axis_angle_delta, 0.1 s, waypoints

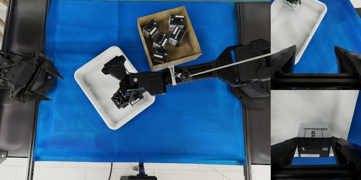R -73 35 77, 1 -1 -100, 62 -78 2, 58. L -81 283 224, -28 -64 -72, -91 40 0, 70. Camera -199 18 877, 18 1 -98, 3 -100 -1

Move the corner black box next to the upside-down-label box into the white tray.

right position: 0.4 0.0 -0.7; rotation: 0.85 -0.09 -0.52 0.7; gripper: 5.3
left position: 0.0 0.0 0.0; rotation: 0.74 -0.39 -0.55 0.5
